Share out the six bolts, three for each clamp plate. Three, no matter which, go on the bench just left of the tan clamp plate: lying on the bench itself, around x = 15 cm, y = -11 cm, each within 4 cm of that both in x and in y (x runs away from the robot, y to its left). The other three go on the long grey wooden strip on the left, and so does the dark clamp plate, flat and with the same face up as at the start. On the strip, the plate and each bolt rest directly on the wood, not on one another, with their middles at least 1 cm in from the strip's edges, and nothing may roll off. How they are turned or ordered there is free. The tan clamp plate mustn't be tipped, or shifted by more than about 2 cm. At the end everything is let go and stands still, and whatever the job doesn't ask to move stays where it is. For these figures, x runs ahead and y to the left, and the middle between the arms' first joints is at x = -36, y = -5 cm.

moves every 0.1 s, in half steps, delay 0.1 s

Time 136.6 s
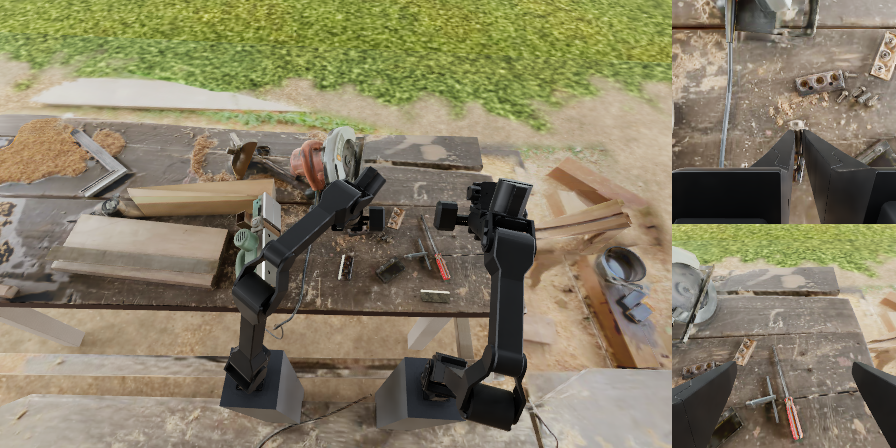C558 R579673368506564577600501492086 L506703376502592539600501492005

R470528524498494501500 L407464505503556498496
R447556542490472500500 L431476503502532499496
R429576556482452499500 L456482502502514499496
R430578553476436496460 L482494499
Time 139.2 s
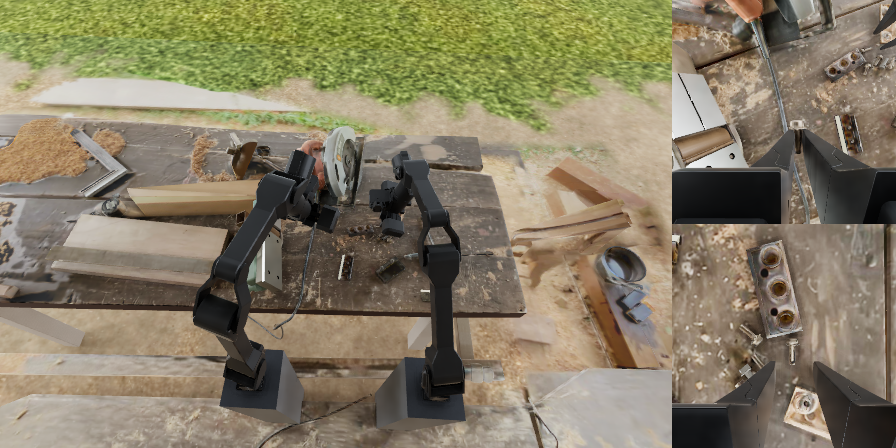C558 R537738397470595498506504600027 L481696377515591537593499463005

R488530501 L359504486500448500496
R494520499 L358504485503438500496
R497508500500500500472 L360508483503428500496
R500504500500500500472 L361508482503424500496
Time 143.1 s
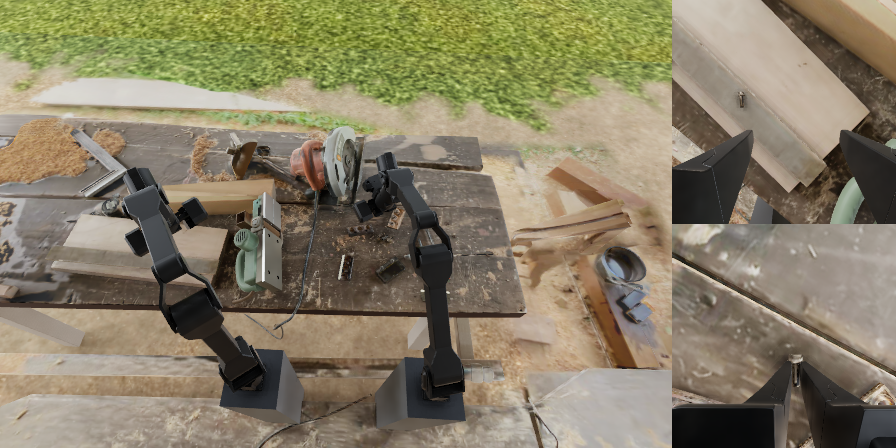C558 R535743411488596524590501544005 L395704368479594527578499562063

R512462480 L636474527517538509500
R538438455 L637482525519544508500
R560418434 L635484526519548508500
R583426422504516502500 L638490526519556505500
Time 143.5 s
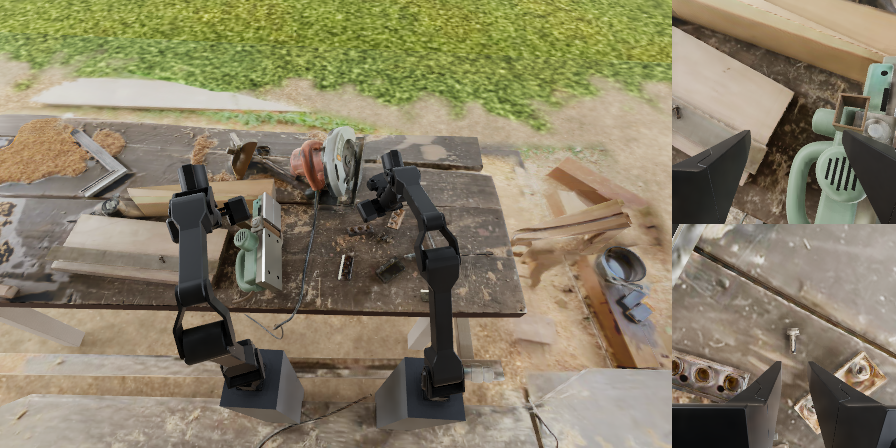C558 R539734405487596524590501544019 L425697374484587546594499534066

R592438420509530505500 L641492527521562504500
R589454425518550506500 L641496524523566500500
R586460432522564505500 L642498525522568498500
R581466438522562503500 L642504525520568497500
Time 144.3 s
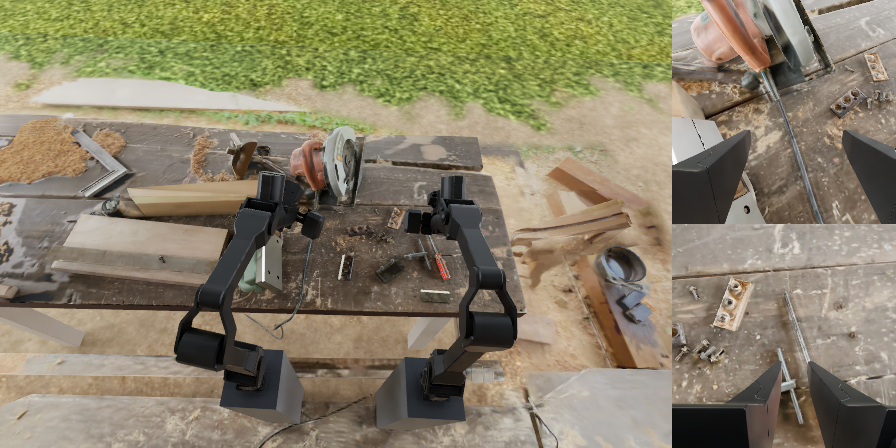C558 R571715380505589546599500490019 L482699384536571561586499450066

R503498495 L625560526502536499500
L611578527500530500500
L601594528500526500500
L575598525500518500500
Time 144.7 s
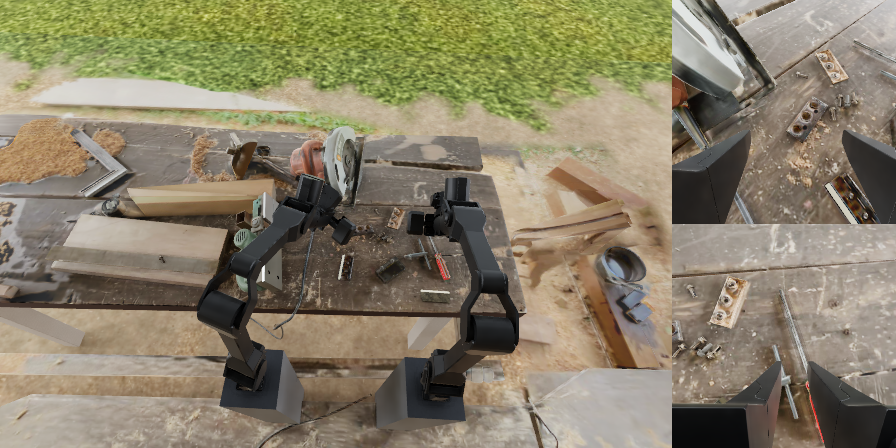C558 R572714379505588546599500489019 L506713388551570550571499430066

L557596521500512500500
L536568513500508500500
L520546510
L509518505
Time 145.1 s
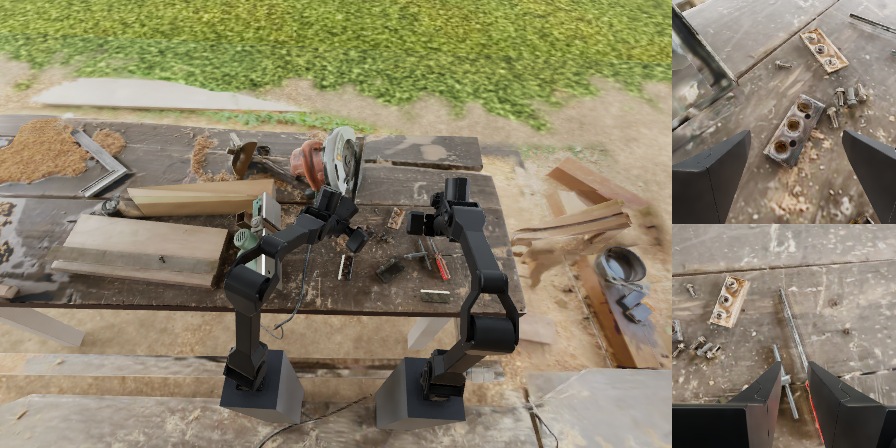C558 R572715379505589546599500489019 L516730392555570546565499424066

L502506503
hold
hold
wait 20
R481510505499492498523 L507518505
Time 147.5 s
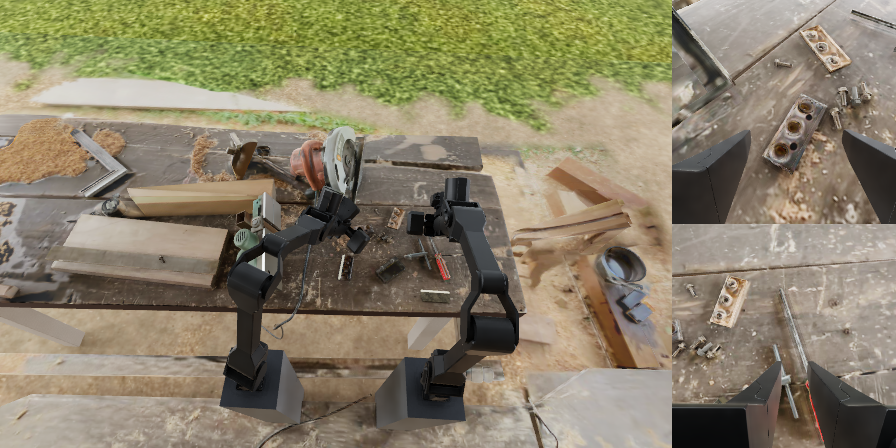C558 R572715379505589546599500489019 L517731392555570546565499424066

R463518509499486498523 L515538509
R443532512496460501511 L515546509
R434538514493440501500 L512540509
R435540511493428498500 L509528505
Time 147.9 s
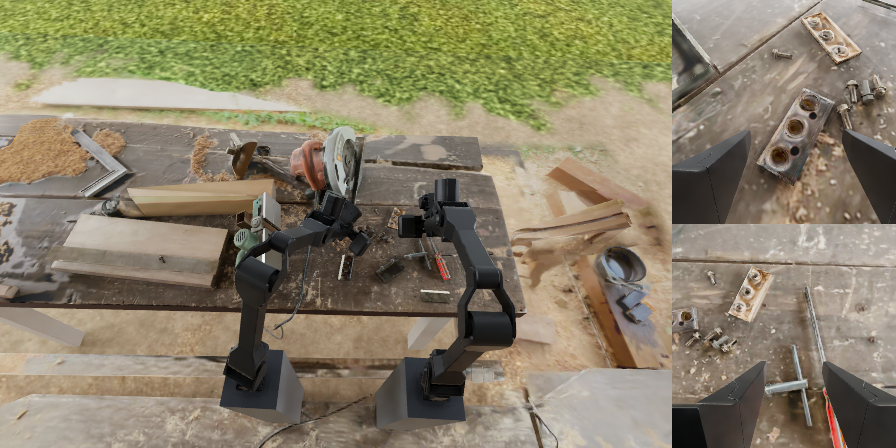C558 R565718380500589545600500501041 L518737393555570546565499424066

R439538510493428498500 L507520505
R442544510493434498500 L502508503502500499460
R439550510495436497500 L501500502502500499460
R455542508496462498500 L500500500500500500460
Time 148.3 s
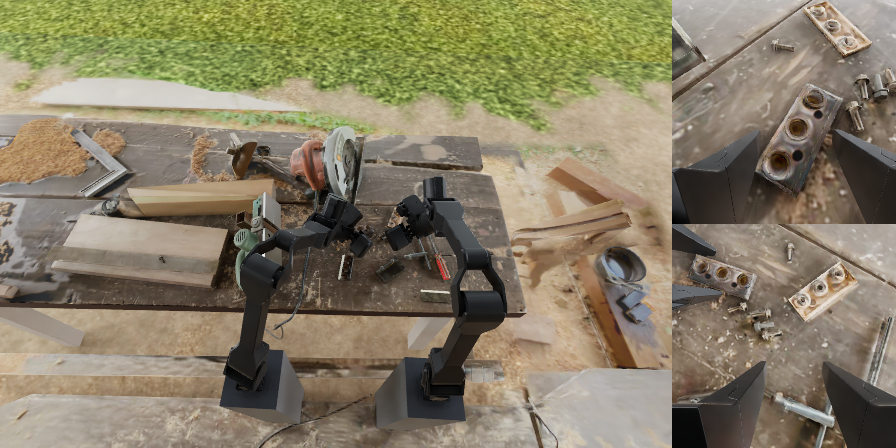C558 R551727383477591533584502554041 L520741395555569546565500424042

R471530508499484498500 L500504497497500500469
R488514504 L500504497497500500472
R497504502 L502502499500500500473
L495480494500500500473
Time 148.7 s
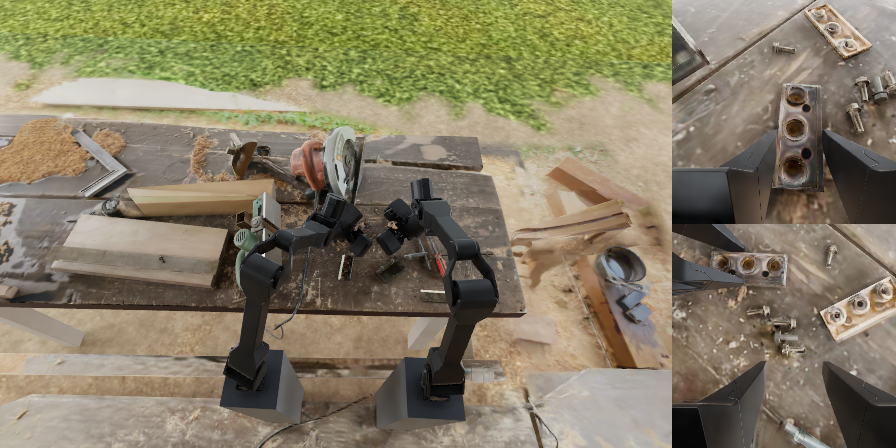C558 R546733383474592529577502564041 L520741395555569546565499424028

L490460487
L474420483
L463388476
L446376477
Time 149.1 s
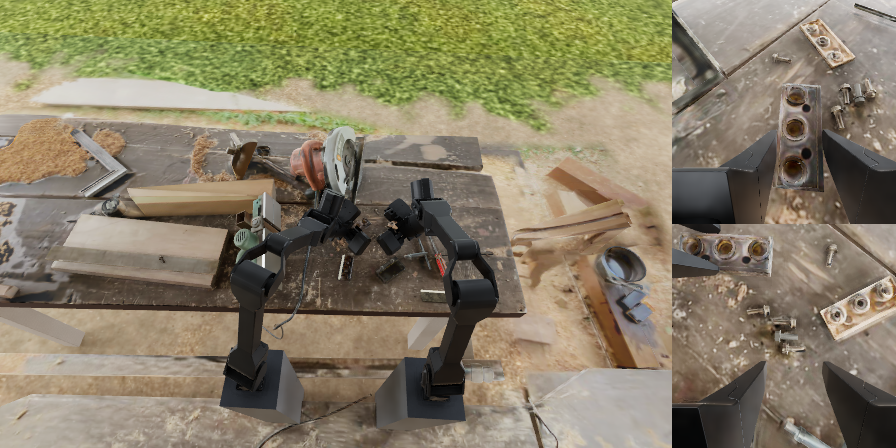C558 R546733383474592529577502564041 L518734392555570546565498424028

L436380477500498500490
L426396484500470500490
L424410488502442499490
L425428493502434499490
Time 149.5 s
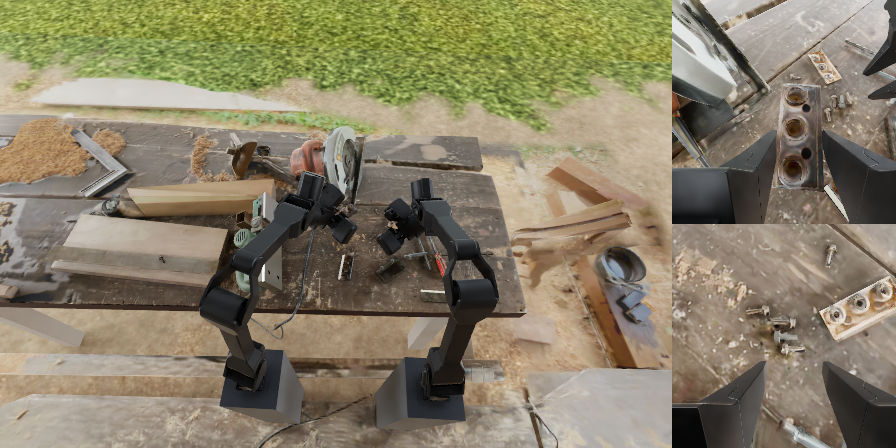C558 R546733384474592529577502564041 L503708388549570552574499432028

L424436494500438500490
L443454496500462500490
L462468497502482499490
L482486499
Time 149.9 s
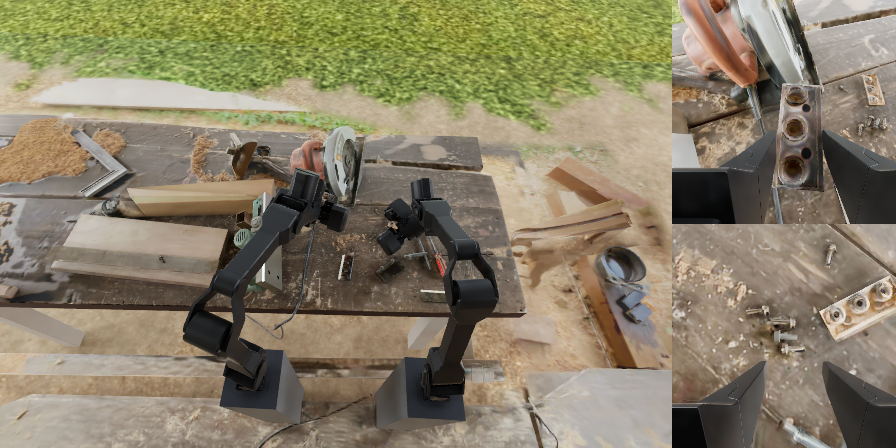C558 R546733384474592529577502564041 L491698387527570566593499463028

L494492499
hold
hold
hold
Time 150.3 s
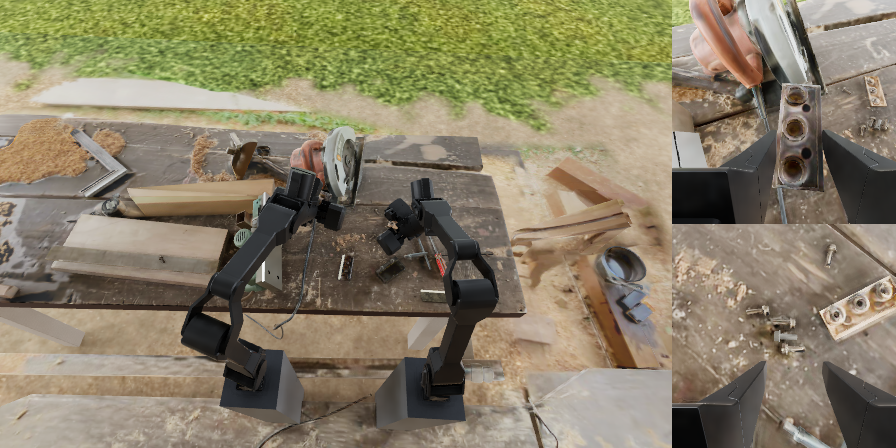C558 R546733384474592529577502564041 L489696387527570566593499464028

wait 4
R495522504 L475500497
R490540510500504500500 L451500496500498500490
R489548511500506500500 L406502488500480500490
R491544512500508500500 L371504482498466501490
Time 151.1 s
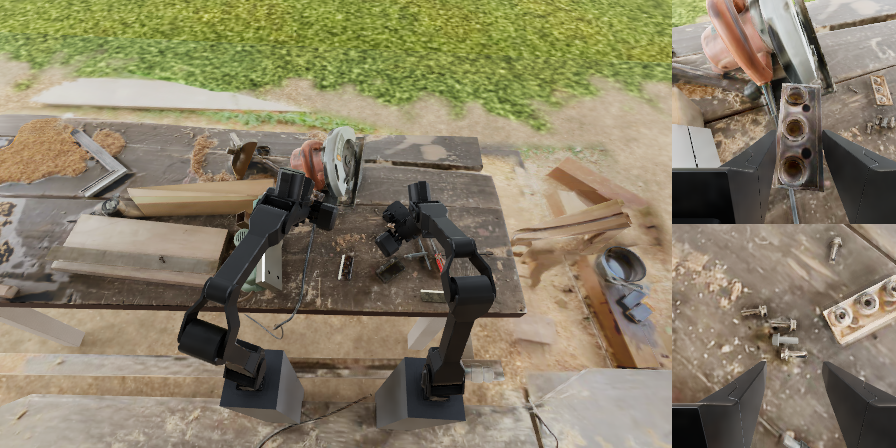C558 R545738385474592529578502563041 L482696386525570567594499465028

R492530506 L356504479500448500490
R495518504 L353504478500434500490
R498508504500500500460 L361506479500426500490
R500504500500500500460 L361510479498422501490
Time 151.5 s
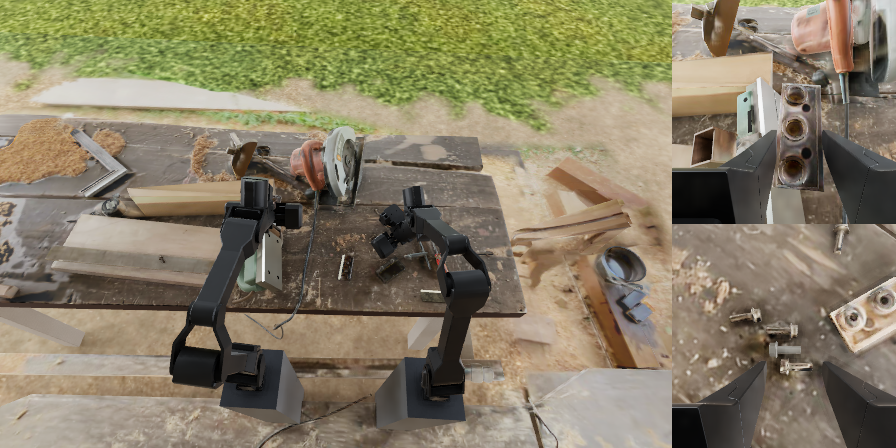C558 R544743386476592530580501560033 L454696382498570572600500503028

R499502498500500500474 L365512477498422501490
R498504497498500501485 L363512475500422500490
R499502498498500501485 L359518476500428500490
R500502497499500498485 L356520476502432499490
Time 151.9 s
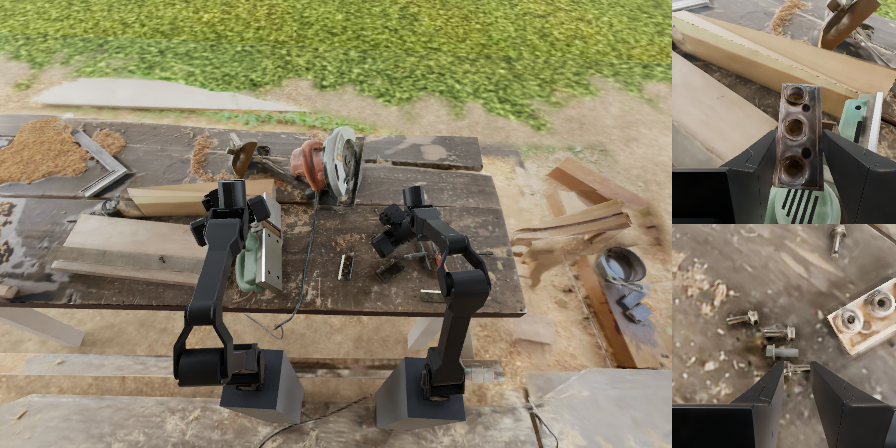C558 R544743386475592531580501560015 L427698378461570560584500554028

R502488496 L358526475500446500490
R502474493 L361528475498456501490
R508452491 L361536475500460500490
R511436489 L363540475500462500490
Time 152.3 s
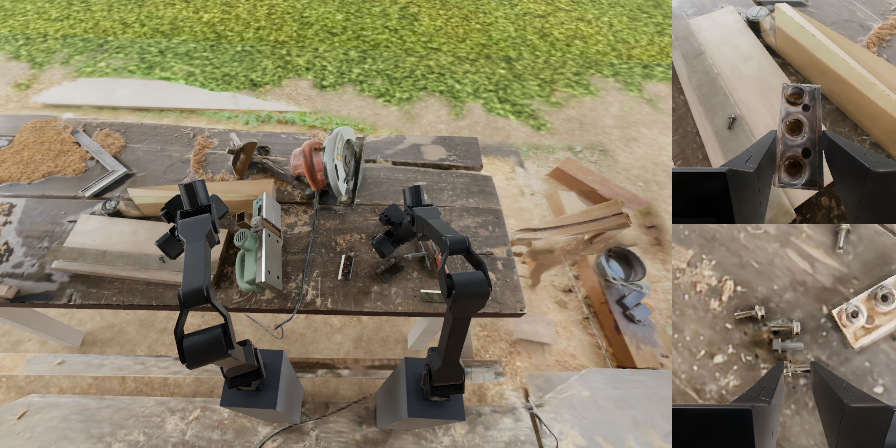C558 R544742385476593529580502560015 L401703373443570544561500579028

R511450489 L368550474500466500490
R507468492 L371554475500470500490
R503484498 L383558478500480500490
R501492502 L397556479500486500490
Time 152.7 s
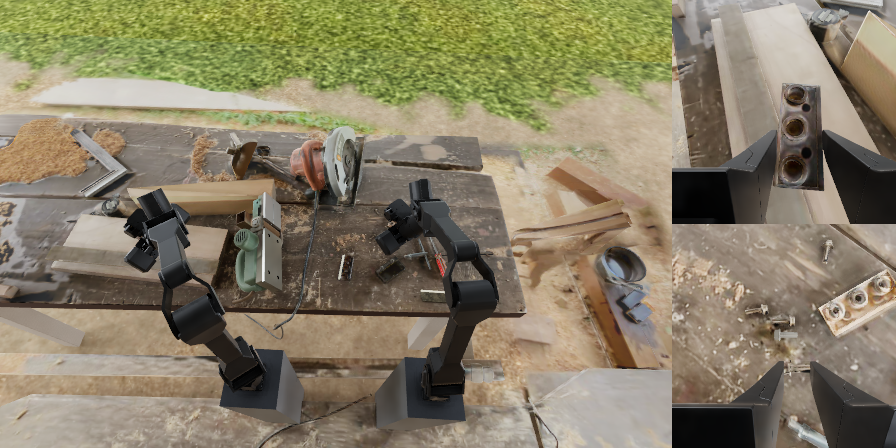C558 R546732383476592529580502560015 L372714368434570527539500592028

R502496503 L430544486500494500490
R501496502 L457526493
L482512499
L493504498
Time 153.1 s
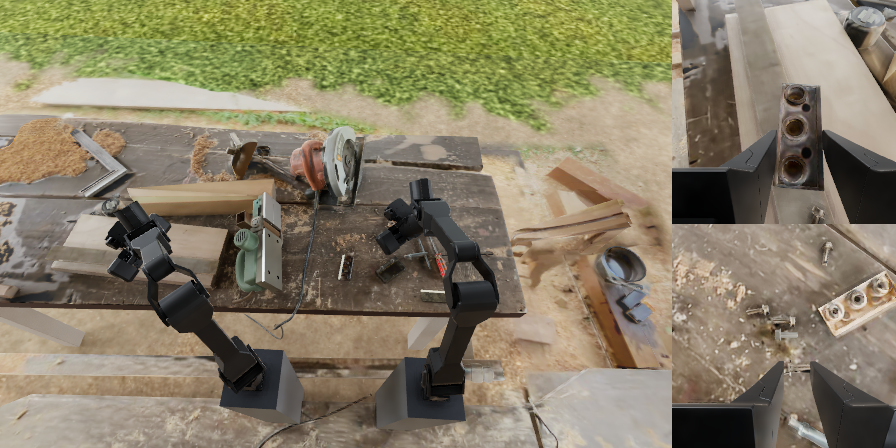C558 R546732383476592530580502560015 L359722365433570525535500594028

hold
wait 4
R486498518500502500490 L499520498500496500490
R472498535500504500490 L499536496
R445500569500516500490 L501546494500494500490
